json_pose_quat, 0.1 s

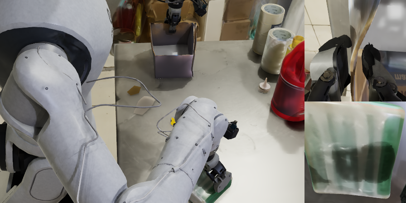R 356 -170 52, 17 13 -98, 63 -78 0, 120. L 363 501 95, -7 9 -99, -2 -100 -9, 12. Camera 146 -758 874, 8 73 -68, 99 -11 0
{"right": {"position": [0.356, -0.170, 0.052], "rotation": [0.034, -0.937, -0.333, -0.102], "gripper": 0.120}, "left": {"position": [0.363, 0.501, 0.095], "rotation": [0.046, -0.998, 0.010, 0.035], "gripper": 0.012}}

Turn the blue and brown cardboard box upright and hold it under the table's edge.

{"right": {"position": [0.355, -0.168, 0.035], "rotation": [0.034, -0.936, -0.335, -0.101]}, "left": {"position": [0.363, 0.500, 0.085], "rotation": [0.044, -0.998, 0.010, 0.036], "gripper": 0.008}}
